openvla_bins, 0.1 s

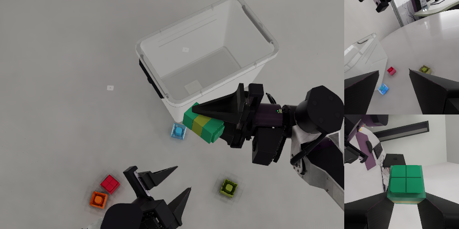R 43 1 672, -100 -6 -4, 7 -56 -82, 31. L 14 132 797, 66 -49 57, 50 85 15, 50. Camera 946, 0 -40 -92

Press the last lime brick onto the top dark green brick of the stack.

128 128 128 128 128 128 0 134 133 134 117 126 119 144
